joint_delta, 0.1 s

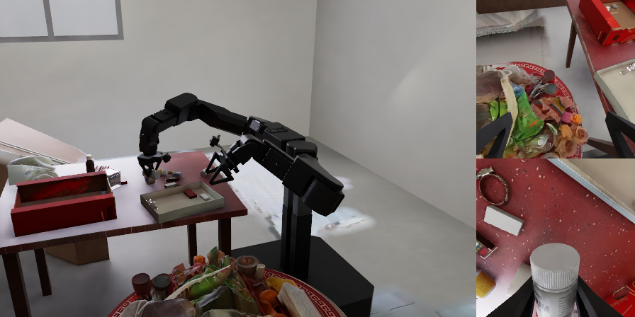R joints -109 24 111 -68 -1 85 -19, 637 -203 99, 1 -2 -100, 75 66 -1, 40. L joints 94 -72 -66 132 85 50 -69, 511 291 256, 78 -14 -61, -17 -98 0, 99. Torso joints 204. Base. Camera 902 1556 803, -34 -88 -34, -93 36 0

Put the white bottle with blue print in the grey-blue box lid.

R497496523503186473759460 B500500500
